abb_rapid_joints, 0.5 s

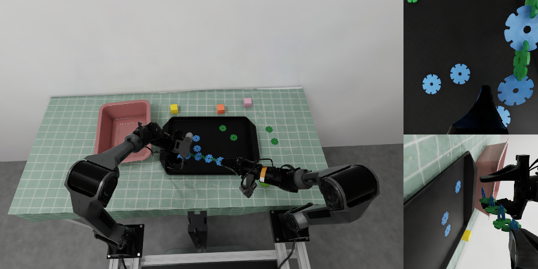R joints 14 86 -7 -52 -61 -87, 206 -81 150, 45 84 -29, -1 33 94, 1. L joints -25 99 -59 -38 45 109, 279 66 90, 2 -47 -88, -94 29 -17, 53. Camera -111 20 932, 49 -3 -87, -8 -100 -1
T_ROB_R: MoveAbsJ [14.3,85.9,-7.1,-51.5,-60.9,-86.9], vmax, fine, tool0;
T_ROB_R: g_MoveTo 0.6;
T_ROB_L: MoveAbsJ [-24.6,99.5,-59.0,-37.9,44.6,109.3], vmax, fine, tool0;
T_ROB_L: g_MoveTo 53.1;

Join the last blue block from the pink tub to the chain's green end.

T_ROB_R: g_MoveTo 0.0;
T_ROB_L: MoveAbsJ [-24.9,97.8,-55.0,-44.3,39.3,110.9], vmax, fine, tool0;
T_ROB_L: g_MoveTo 50.5;
